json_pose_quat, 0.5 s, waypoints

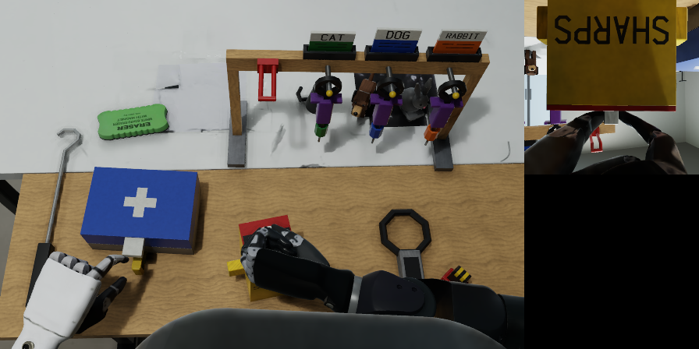R 387 38 135, 91 26 -33, -27 96 1, 13, tips 8 110 156, 8 145 172, 0 109 113, -18 110 112, -34 114 112. L 326 237 98, 57 -58 -58, 61 -17 77, 28, tips 15 93 167, 16 144 174, 13 100 115, 31 105 113, 47 106 109. Camera 103 25 872, 45 3 -89, 7 -100 0
{"right": {"position": [0.387, 0.038, 0.135], "rotation": [0.573, -0.111, 0.808, 0.083], "gripper": 0.013, "thumb": [0.008, 0.110, 0.156], "index": [0.008, 0.145, 0.172], "middle": [0.000, 0.109, 0.113], "ring": [-0.018, 0.110, 0.112], "little": [-0.034, 0.114, 0.112]}, "left": {"position": [0.326, 0.237, 0.098], "rotation": [0.444, 0.759, 0.466, 0.105], "gripper": 0.028, "thumb": [0.015, 0.093, 0.167], "index": [0.016, 0.144, 0.174], "middle": [0.013, 0.100, 0.115], "ring": [0.031, 0.105, 0.113], "little": [0.047, 0.106, 0.109]}}

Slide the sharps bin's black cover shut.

{"right": {"position": [0.363, 0.030, 0.132], "rotation": [0.572, -0.111, 0.809, 0.081], "gripper": 0.000}, "left": {"gripper": 0.034}}
